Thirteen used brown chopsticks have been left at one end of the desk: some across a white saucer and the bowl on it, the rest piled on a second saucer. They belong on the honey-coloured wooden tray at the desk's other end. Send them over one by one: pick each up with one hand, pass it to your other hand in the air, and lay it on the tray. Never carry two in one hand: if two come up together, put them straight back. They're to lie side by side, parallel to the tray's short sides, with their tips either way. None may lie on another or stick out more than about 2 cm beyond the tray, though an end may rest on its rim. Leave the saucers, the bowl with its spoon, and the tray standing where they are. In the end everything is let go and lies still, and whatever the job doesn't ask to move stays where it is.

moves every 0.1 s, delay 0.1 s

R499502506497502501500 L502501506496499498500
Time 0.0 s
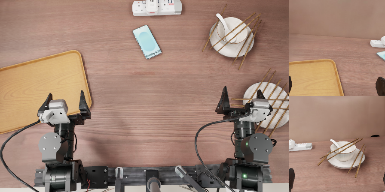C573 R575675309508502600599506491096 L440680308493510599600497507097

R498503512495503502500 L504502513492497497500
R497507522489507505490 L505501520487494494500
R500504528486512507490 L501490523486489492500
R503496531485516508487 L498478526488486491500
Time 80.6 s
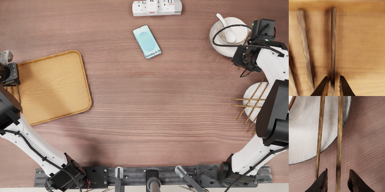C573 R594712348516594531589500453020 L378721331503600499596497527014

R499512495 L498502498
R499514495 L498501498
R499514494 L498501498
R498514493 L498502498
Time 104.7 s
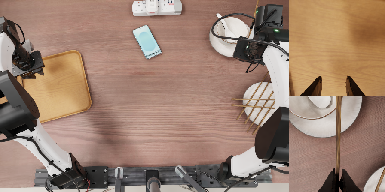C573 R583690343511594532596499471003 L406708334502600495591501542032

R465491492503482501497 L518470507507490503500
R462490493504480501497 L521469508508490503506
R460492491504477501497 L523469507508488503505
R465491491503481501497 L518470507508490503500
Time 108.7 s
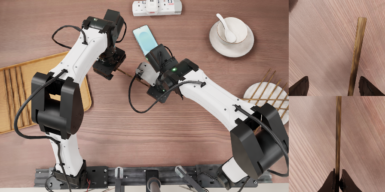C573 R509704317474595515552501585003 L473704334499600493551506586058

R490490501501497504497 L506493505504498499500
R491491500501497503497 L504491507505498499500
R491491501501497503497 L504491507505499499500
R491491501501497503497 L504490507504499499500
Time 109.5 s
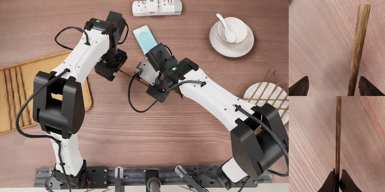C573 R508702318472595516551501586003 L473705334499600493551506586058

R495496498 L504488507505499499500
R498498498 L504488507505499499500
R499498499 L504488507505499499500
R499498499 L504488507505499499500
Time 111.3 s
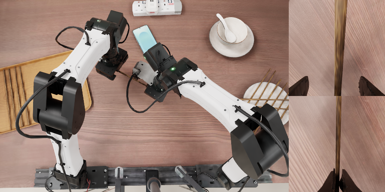C573 R507702318471594516550501587003 L474704335500600496550504586058

L500496501
hold
hold
hold
L499500500500500500460
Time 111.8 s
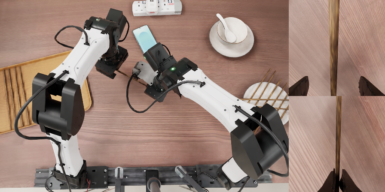C573 R507702318471594516550501587003 L474703336500600497550502586058

L499500500500500500460
L499499500500500500463
L499500499500500500481
hold
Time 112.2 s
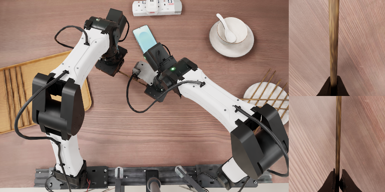C573 R507702318471594516550501587003 L474703336500600497550502586005

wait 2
R501499500500500501521
R501499500500500501521
R504493499500500500515 L496500501
R508489498 L493501503
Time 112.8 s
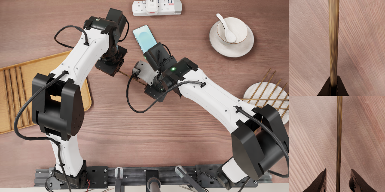C573 R507700317471595515550502587023 L474702336500600498550502586004

R518486499500506500500 L487502506
R526486500501511501500 L482502509
R532493501501519500500 L475502511499502500496
R538504498499524499500 L472503511499504500496
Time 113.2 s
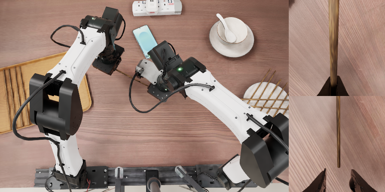C573 R510692317468593520555500584023 L470701338501600499549501587004

R540515495496528497500 L471506508499506500496
R540518498496530496500 L471508505498508501496
R538516500497531496500 L471509500498510501496
R538516500497532497500 L470510498497511501496
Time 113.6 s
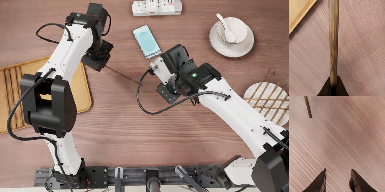C573 R519693315474593525574502568023 L461701340501600499552500585004

R538515500498532497500 L469511494497511501496
R538515500498532497500 L469511490497512501496
R537515500498532496500 L469511488497512501496
R536516500498532496500 L469509489497513500496
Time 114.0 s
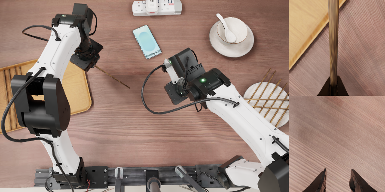C573 R527693315481593531589503545023 L452702340501600500559500581004

R536516499497532496500 L469509489497513500496
R537516497497533496500 L470510489497513500496
R538516496497533496500 L471511488497514500496
R538516495497533496500 L471511488497514500496
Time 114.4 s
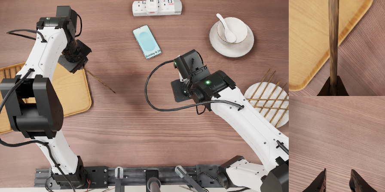C573 R533693316490593534598504518023 L442703339501600499566500575004

R539516495497533496500 L471510488497514500496
R538516495497533495500 L471510488497514500496
R538515494497532495500 L472510488497514500496
R537515494497532495500 L472510488497515500496
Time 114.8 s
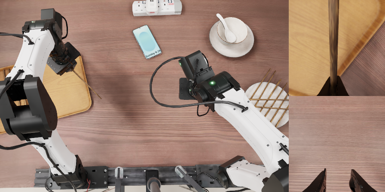C573 R540694316500594534599504490023 L432704338501600499573500568004

R538515495498532495500 L471510488497515500496
R538514495498533496500 L471511488498515500496
R538514494498533495500 L471511488497514500496
R537514493497532495500 L472511487497514500496
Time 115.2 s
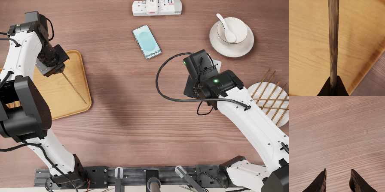C573 R548694315510594532591504459023 L421705336501600500581499558004

R536514494497532495500 L472511488497514499496
R536513495498532495500 L472512489497514499496
R536513496498532495500 L472513490497514499496
R536512497498532495500 L473514491497514499496
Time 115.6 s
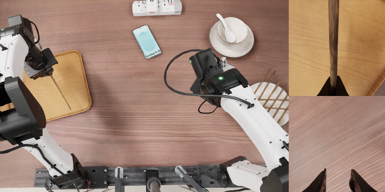C573 R555695314517595528578504438023 L413705334501600500586499551004

R536511498498532495500 L472514493497514499496
R535509499498531495500 L471515494496514499496
R534507500499531495496 L470516496496513499496
R534506500499530495500 L471518495496513499496
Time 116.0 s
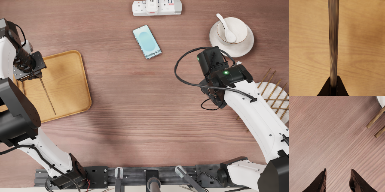C573 R563696313524595519557502418022 L404705332500600501591499542004

R535507499499530495500 L471519493496512498496
R536507499499530495500 L471519493496511498496
R538508499499530495500 L472522493496511498496
R539508498498530495500 L474526494496511498496
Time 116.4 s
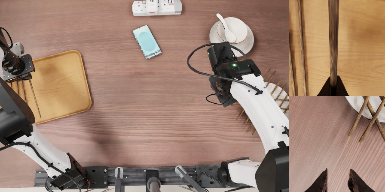C573 R571697313528595511531502405020 L394707331500600501594500534004

R538512497498528495500 L480531495496509498496
R535515497498525495500 L485533497496507498496
R530516497498521495500 L491532497496505498496
R524518497497514495500 L495530496496503498496
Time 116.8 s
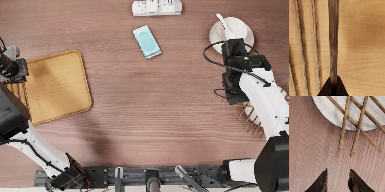C573 R580699312530595503507501400020 L389712331500600502596500529004

R519519497497508495500 L498528494496502497496
R517519497497505495500 L500528491494502496496
R516521493495504495500 L502530489493502496496
R516523489494503495500 L503531489493501496496
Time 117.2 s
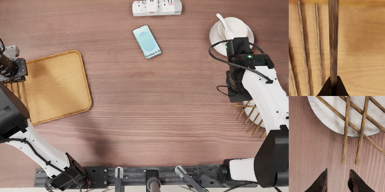C573 R582700315530595505501505400020 L387713332499600503596501528004

R515525486493503495500 L503530490494501496496
R515525486493502495500 L504531488494501496496
R515523486493502495500 L504530488493501496496
R514520486492502495500 L505529487493501495496
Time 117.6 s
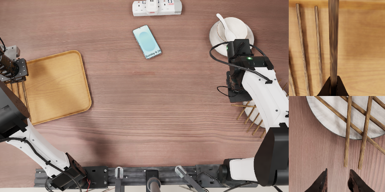C573 R583703315530595505500505400020 L387715332498600504596501528004

R513518486492502495500 L504526487493501495496
R513517487492501495500 L504525487493501496496
R513516487493501495500 L504525488493501496496
R513516487493501495500 L504525488493501496496
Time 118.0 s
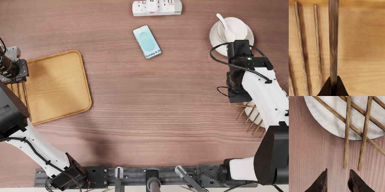C573 R583703314530595505500505400020 L387715332498600503596501528004

R512516487493501495500 L504525488493501496496
R512516487493501495500 L504525488493501496496
R512516487493501495500 L504525488493501496496
R512516487493501495500 L504521489494501496496
R512516487493501495500 L502512492497501498496
R510512489494501496500 L500504497
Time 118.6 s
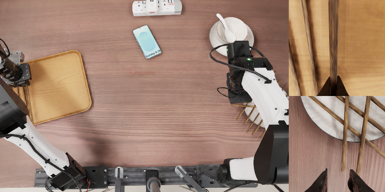C573 R584706313532595501500502400020 L388721330502600498596499527004

R507506494496501497500 L500502498
R504502498 L500502498
R503502499 L500502498
R502501499 L500502498
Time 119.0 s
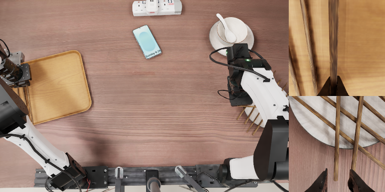C573 R585707311534594499499499400020 L388721330502600498596499527004

R502501499 L500502498
L501502498
L501502498
L501502498
L500502498
L501502498
L501502498
L501502498
L501502498
R501504501 L501502498499499499514
R502508502 L501502498499499499510
R502512502 L500502498499500500507
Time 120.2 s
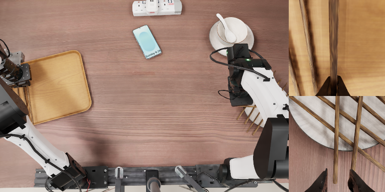C573 R586708312534594498498499400020 L388721330502600499596499526015

R502512500 L500502498
R501511499 L500502498
R501507500 L500502498
R501507500 L500502498
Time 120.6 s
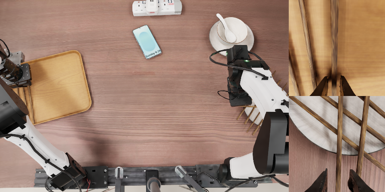C573 R587711312534594498499498400020 L388721330502600499596499526014

R501508500 L500502497
R501508499 L500502497
R501506498 L500502497
R501505499 L500502498
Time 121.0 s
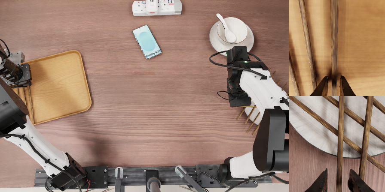C573 R587714312534594498499498400020 L388721330502600499596499526014

R500503499 L500502497
R500502499 L500502498
L500502498
L500502498
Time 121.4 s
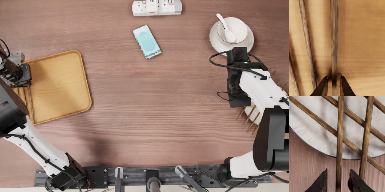C573 R587714312534594498499498400020 L388721330502600499596499526014

L500502498
L500502498
L500502498
L500502498
L500502498
L500502498
L500502498
L500502498
L500502498
R499500500500500500480 L500502498
R499500500500500500480 L500502498
R500500500500500500494 L500502498
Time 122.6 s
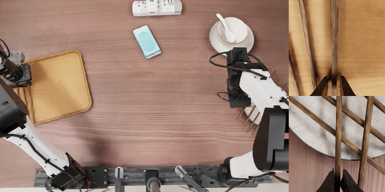C573 R587714312534594498499498400005 L388721330502600499596499526014

R500500500500500500495 L500502498
R499500500500500500495 L500502498
R496484508504499500495 L496486503502499502500
R493468516507498500495 L492469509505499504500
R489458518508492500495 L495461509505499504500
R487450521509486500495 L496454512506499504500
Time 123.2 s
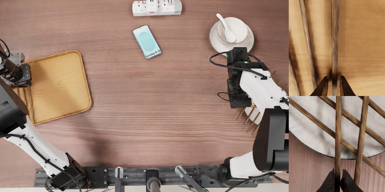C573 R587711312534594498499498400005 L389720328502600495596499526014

R481455518508479500495 L503449519509498504500
R477462515506475499495 L510446522511496505500
R474468513504472499495 L518449523511494505505
R474471512504471499495 L525453524511493504505
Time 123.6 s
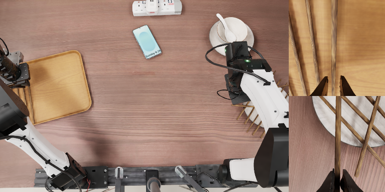C573 R581701315534594510525501403005 L392713329500600495596501528017

R474472512504471499495 L530460521510491503506
R474472511504471500495 L532465517508490502500
R474475509503471500495 L534470512507489501505
R473478508502471501495 L536473510506489500500
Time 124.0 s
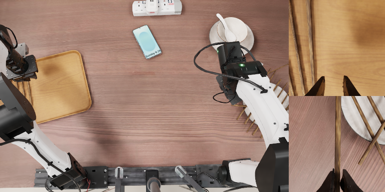C573 R576697316532593518547501412005 L400709332499600498594502533023

R472480506502471501495 L536474509506488500506
R472482505501471501495 L536474509506488500505
R471485504502471501495 L536474508506488499506
R471487504501470502495 L536474508505487499500
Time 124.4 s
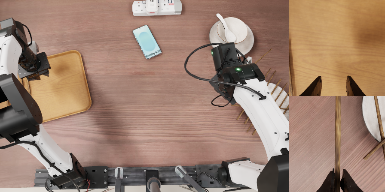C573 R569695316527593524569498428005 L411707333499600497591503540031

R471490503501470502495 L536474508505487499506
R471494501500470502495 L537475508506487499505
R470497499500470502495 L537475508506487499507
R471499498499470502495 L537475507506487499505
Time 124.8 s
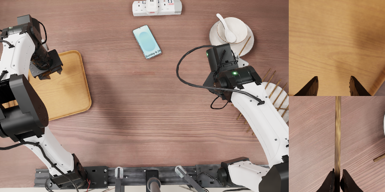C573 R562694318519593531588498452005 L422706334499600495587504549040

R471500497499470502495 L537475507506486499506
R470500498500470502495 L538476507506486499505
R470500497500469503495 L538476506506486498507
R470499497500469503495 L538476506505486498505
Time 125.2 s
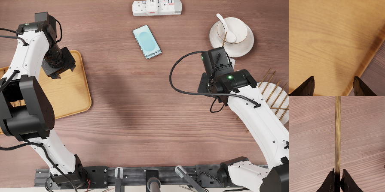C573 R557696318512594533597497474005 L432705335498600495582504556048

R470499496499469503495 L538475505505486498506
R468499496499469503495 L538475507506486498500
R468500496499469503495 L538474510507486497506
R468501496499469503495 L538473511507486497505
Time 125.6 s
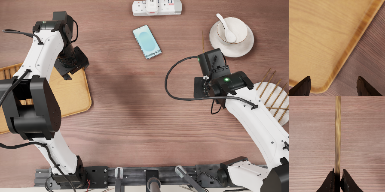C573 R550697317502594534600497501005 L442705333498600492577507564055

R468502496499469503495 L539471513507486497507
R467503497498469503495 L540470516508486497505
R466503497498468503495 L540471517508487497506
R464501498499468503495 L540474515507487496500
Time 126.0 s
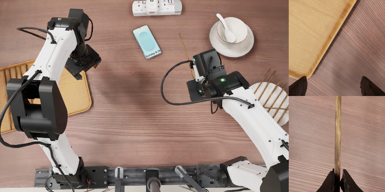C573 R544699317494595531596497528005 L452701334497600493570507571064

R463498500500468504495 L540477514506487496506
R462495502501468505495 L541479512505487496500
R460492504501468506495 L541480512504487496505
R457488507503468506495 L542479512504488496500
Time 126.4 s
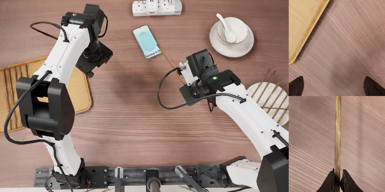C573 R537702316485596524582498557005 L463698336497600494563506578071

R455487508503468506495 L542482511504488496505
R455488507503469506495 L542485509504489496500
R454489506502470507495 L541491507504489495505
R455490505502471507495 L540494505504490495500
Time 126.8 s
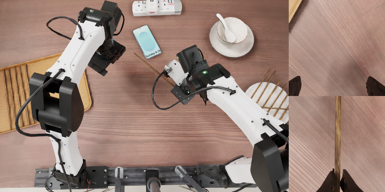C573 R529703317479596519565499576005 L472698337496600495557507582077

R463488503502478506495 L531493505504491495500
R473487502502485506495 L528495505504493495500
R480486502502491506495 L526496506504494495500
R482486502501494506495 L526499503503495495500
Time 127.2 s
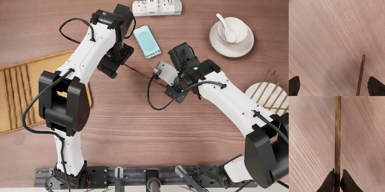C573 R524703317476596516553499585005 L478700336496600495553506585078

R483487502501496506495 L523499502502496495500
R483487502501496506495 L520499500502497495479
R484487501500497506495 L518500499501498496479
R484487501500497506495 L518501497500498496490
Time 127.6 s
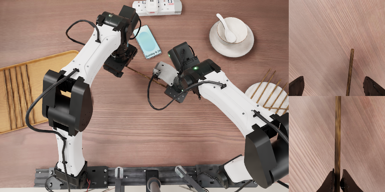C573 R523703317475596516552499585005 L481702337497600497551505586059

R484487502500497506495 L518501497501499496500
R484487502501497505495 L518502497500498496500
R484488502501497505495 L517501497500498496500
R484488501500497505495 L515498498501498496500
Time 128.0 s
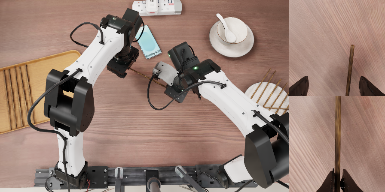C573 R523703317475596516552499585005 L483704336496600497551504586058

R485488501500497505495 L513496498500499496500
R485488501501497505495 L512494499500499496500
R484487501501497505495 L512493500501499496500
R485488501501497505495 L513493500501499496500
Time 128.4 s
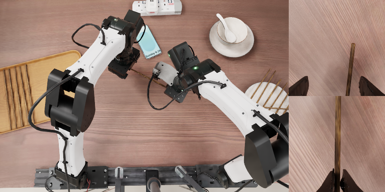C573 R523703317475596516552499585005 L483704336496600497551505586058

R485488501501497505495 L512493499501499496500
R485488501501497505495 L512493500501499496500
R485488501501497505495 L512493499500499496500
R485487501501497505495 L512493500501499496500
R487489501500497505495 L512493500501499496500
R491492500500498504495 L512493499501499496500
R494495499 L512493500501499496500
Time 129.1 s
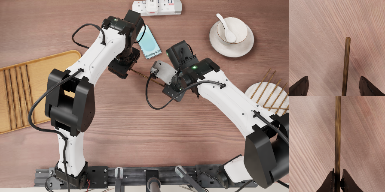C573 R521701318472595516551500586005 L483704336496600497551505586058

R495495500 L512493499501499496500
R495495500 L512493499501499496500
R495495500 L512493500501499496500
R495495500 L512493500501499496500
R495495500 L512493500501499496500
R495495500 L512493500501499496500
R496496500 L512493500501499496500
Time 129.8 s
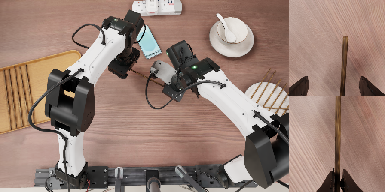C573 R520701318471594516550501586005 L484704336496600497551505586058

R497498499 L511493500501499496500
L508493501501499496500
L505493503
L504493503
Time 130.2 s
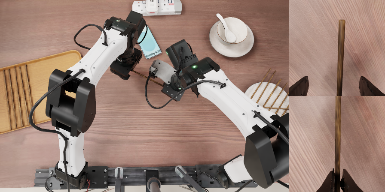C573 R520700318470594516550501587005 L486704335499600496550504586058

L503493504
L503493504
L502493504
L502493504
L502493504
L502493504
L502493504
L502493504
L502494504502500499460
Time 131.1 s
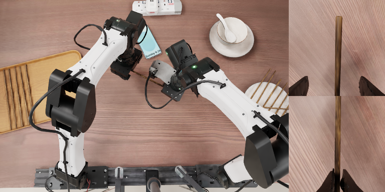C573 R519700318470594516550501587005 L486704335499600496550504586058

L501494504502500499460
L501496502501500500463
L500496502501500500481
L500496502
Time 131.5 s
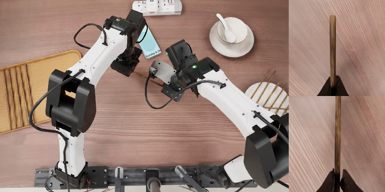C573 R519700318470594516550501587005 L486704336500600496550503587003

L501497503
L501497503
L501497503
R501499500500500500519 L501497502
R501499500500500500519 L501497502
R504493499500500500514 L497497504
R506487498 L493497506
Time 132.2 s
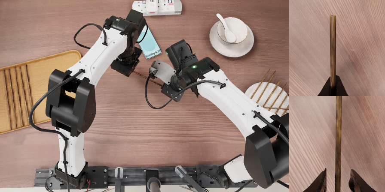C573 R520700317471595514549502587022 L486704336500600497550503587003

R514484498501506500500 L487497509
R521482499503511501500 L482497511
R526485500503519501500 L474499513501502500497
R531494498501525500500 L470500512501504500497
